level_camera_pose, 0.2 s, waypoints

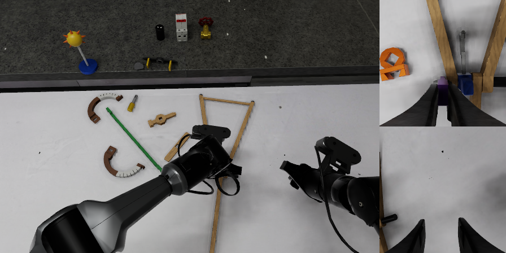R 256 584 180, -4 91 41, 86 24 -45, 28. L 51 662 233, 4 97 26, 99 0 -16, 9. Camera 710, 0 88 48, 100 0 0
R564646295496591541586524455028 L513666308504597526599500484009

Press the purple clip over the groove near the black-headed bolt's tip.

L513665308504596527599500484000
